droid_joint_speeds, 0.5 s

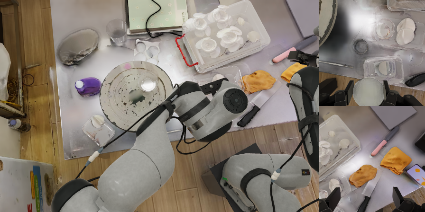R joints -30 -51 -21 -154 -16 124 6, 241 -608 350, 27 -20 -94, -71 -70 -5, 89. L joints -34 22 -37 -108 23 127 -74, 256 -283 188, 11 -4 -99, -14 -99 2, 56. Camera 143 -4 1302, 20 -11 -97, -47 -88 0

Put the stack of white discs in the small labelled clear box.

[0.00, 0.00, 0.00, 0.00, 0.01, -0.01, 0.00, 0.00, -0.20, 0.26, 0.13, 0.14, 0.11, 0.08, -0.22, 0.39]
